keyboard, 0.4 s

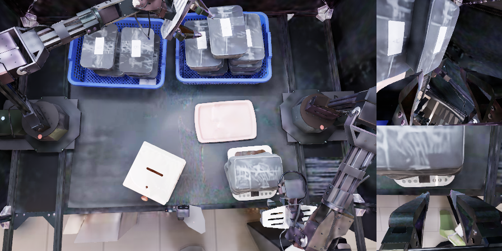R 273 826 -68, -2 93 37, 100 -1 8, 31. L 53 693 442, 83 55 8, 49 -79 37, 59. Camera 952, 1 98 20, 100 -1 0

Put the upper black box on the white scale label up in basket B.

R> x1 L> d26 f26 s100 k37 q9 j3
